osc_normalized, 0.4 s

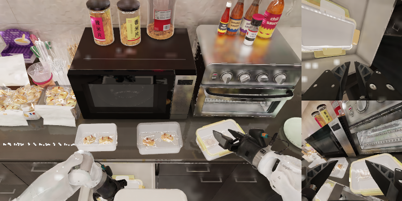R 448 -270 177, 80 49 -34, 34 -85 -40, 76. L 262 102 -63, -15 -55 -82, 19 -83 52, 10. Camera 0 3 854, 66 1 -75, 2 -100 1

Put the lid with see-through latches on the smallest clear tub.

[0.000, 0.000, 0.000, 0.000, 0.000, 0.000, -1.00, -0.061, 0.137, -0.147, 0.184, 0.095, -0.098, 0.80]
